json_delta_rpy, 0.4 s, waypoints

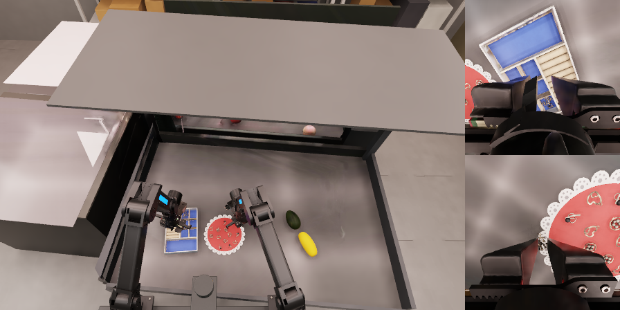R 400 -130 38, -1 -5 -100, -54 84 -4, 13. L 351 184 108, -2 0 -100, 35 94 0, 29. Camera -93 -47 1344, 57 -2 -82, -1 -100 2

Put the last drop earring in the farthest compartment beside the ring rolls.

{"right": {"position": {"x": -15.1, "y": 24.3, "z": 7.1}, "rotation": {"roll": 0.9, "pitch": -0.1, "yaw": -4.7}, "grip": 0.08}, "left": {"position": {"x": 0.2, "y": 0.4, "z": -0.2}, "rotation": {"roll": 0.0, "pitch": 0.3, "yaw": -0.1}, "grip": 0.36}}
